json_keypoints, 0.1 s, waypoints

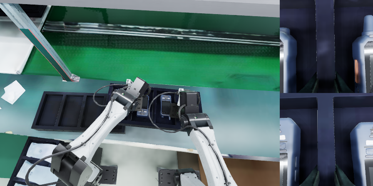R 325 -179 147, 51 0 -86, -5 -100 -2, 16. L 333 51 153, 34 1 -94, -4 -100 -3, 17. Camera 76 11 837, 42 0 -91, 5 -100 2
{"right": {"points": [263.4, -179.0, 250.2, 325.5, -161.3, 147.5, 323.8, -197.6, 146.6]}, "left": {"points": [292.2, 49.5, 265.3, 332.5, 32.5, 152.0, 334.1, 69.0, 153.0]}}

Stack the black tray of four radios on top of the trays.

{"right": {"points": [258.0, -39.8, 270.2, 325.6, -33.9, 170.8, 324.3, -53.9, 170.7]}, "left": {"points": [280.5, 188.2, 282.1, 328.4, 176.3, 172.3, 329.9, 196.2, 172.6]}}
